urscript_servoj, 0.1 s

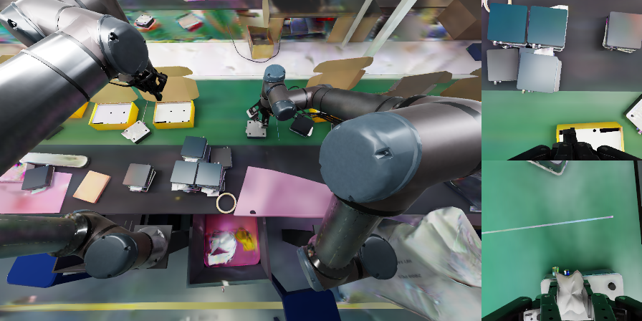R joints 103 -60 97 -127 -90 -70, 580 -117 37, 0 0 -100, -99 11 0, 30. L joints 66 -89 92 -93 -90 -23, 509 300 314, 0 -1 -100, 1 100 -1, 0. Camera 82 4 753, 37 0 -93, 0 -100 0
servoj([1.7973, -1.0408, 1.6942, -2.2234, -1.5752, -1.2294]) # right
rq_move(168) # right
servoj([1.1494, -1.5517, 1.6075, -1.6190, -1.5787, -0.4069]) # left
rq_move(255) # left

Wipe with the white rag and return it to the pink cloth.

servoj([1.8087, -1.0817, 1.7647, -2.2491, -1.5751, -1.2187]) # right
rq_move(255) # right
